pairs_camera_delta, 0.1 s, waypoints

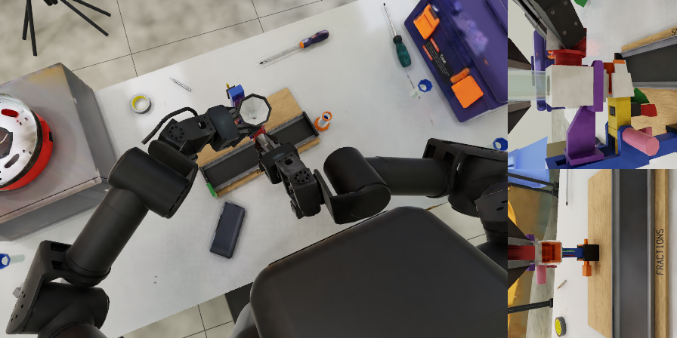R 25 -65 710, -36 -54 76, -88 47 -8, 14. L 1 -119 667, 75 -34 56, -48 -87 11, 29. Camera 893, 0 -19 -98

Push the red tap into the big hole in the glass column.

R: position x=-3 y=-5 z=+0 rotation rx=-0.8 ry=+0.1 rz=-0.2 grip=-14 | L: position x=+0 y=+0 z=+1 rotation rx=-0.7 ry=-0.4 rz=-0.1 grip=-29
